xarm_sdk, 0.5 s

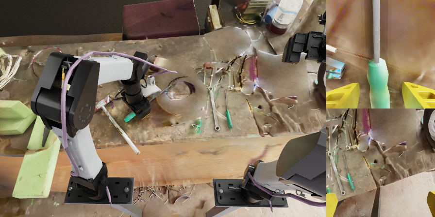R 257 -342 300, 43 -11 -90, -25 -97 0, 94. L 289 133 13, -1 1 -100, -73 -68 0, 44. Camera -120 -2 710, 51 5 -86, 2 -100 -4
right.set_servo_cartesian([256.6, -341.9, 300.3, 179.7, -26.2, -14.3])
right.set_gripper_position(846)
left.set_servo_cartesian([288.8, 132.5, 13.5, 180.0, 0.7, -47.0])
left.set_gripper_position(400)

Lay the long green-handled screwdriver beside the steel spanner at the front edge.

right.set_servo_cartesian([256.5, -341.9, 300.6, 179.7, -26.2, -14.2])
right.set_gripper_position(850)
left.set_servo_cartesian([291.8, 131.7, 27.0, 180.3, 0.5, -47.0])
left.set_gripper_position(0)
